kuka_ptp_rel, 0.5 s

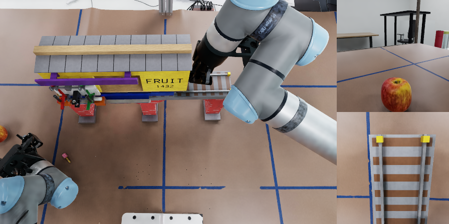R joints 46 -48 100 -93 127 -209, 508 -98 239, -1 26 -97, -100 -2 0, 21. L joints -9 -99 -109 -42 -58 -160, 336 515 72, 49 82 -30, 86 -52 0, 88. Camera 188 -17 806, 35 -1 -94, -1 -100 1

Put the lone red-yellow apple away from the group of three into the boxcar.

R: GRIP(0.0)
L: PTP_REL {A1 -3.35, A2 3.89, A3 3.59, A4 -9.55, A5 1.01, A6 3.78}
